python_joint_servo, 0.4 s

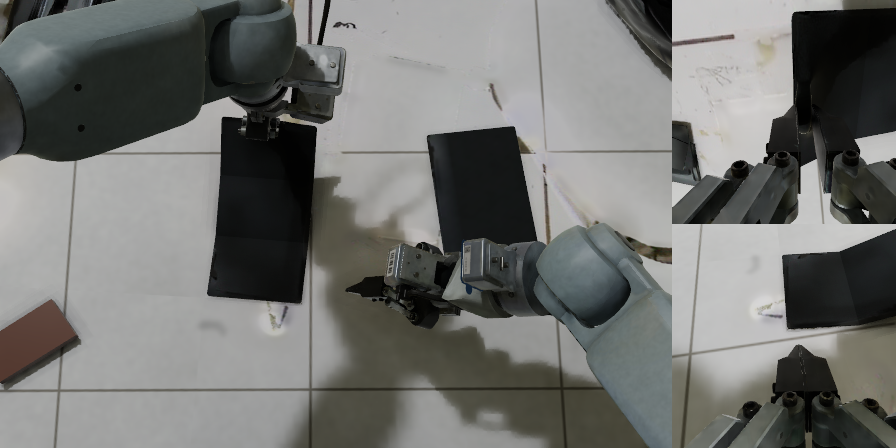R joints -53 62 -13 75 -3 1 -49, 339 13 74, 5 76 -65, 100 -6 0, 0. L joints -5 -66 80 -65 -21 36 39, 529 122 105, 12 0 -99, -99 4 -12, 9. Camera 102 18 1187, 27 2 -96, 6 -100 0
right.servo_j([-0.920, 1.083, -0.225, 1.301, -0.061, 0.014, -0.864])
right.gripper.move(0.000)
left.servo_j([-0.096, -1.148, 1.395, -1.135, -0.364, 0.637, 0.685])
left.gripper.move(0.009)

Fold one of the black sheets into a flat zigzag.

right.servo_j([-0.919, 1.082, -0.226, 1.298, -0.062, 0.016, -0.864])
left.servo_j([-0.227, -1.061, 1.518, -1.405, -0.550, 0.741, 0.518])
left.gripper.move(0.000)
